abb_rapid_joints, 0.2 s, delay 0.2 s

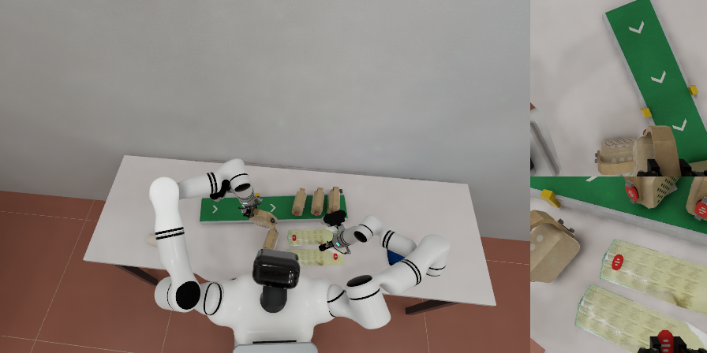R joints 31 63 -144 -105 75 47 23, 262 -215 104, 10 26 -96, 40 -90 -21, 17. L joints -98 -64 157 87 -109 -70 -136, 343 76 304, 9 -6 -99, 92 -38 11, 22. Camera -120 2 1398, 49 2 -87, 1 -100 -2
T_ROB_R: MoveAbsJ [30.6,63.0,-143.8,-104.9,74.9,47.3,23.2], vmax, fine, tool0;
T_ROB_R: g_MoveTo 16.8;
T_ROB_L: MoveAbsJ [-98.3,-64.1,157.1,86.7,-109.5,-69.6,-136.2], vmax, fine, tool0;
T_ROB_L: g_MoveTo 21.9;

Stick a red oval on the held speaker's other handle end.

T_ROB_R: MoveAbsJ [21.6,56.6,-134.1,-104.6,95.4,42.6,-10.1], vmax, fine, tool0;
T_ROB_R: g_MoveTo 10.0;
T_ROB_L: MoveAbsJ [-103.2,-70.9,158.6,76.0,-112.1,-76.9,-136.2], vmax, fine, tool0;
T_ROB_L: g_MoveTo 0.0;
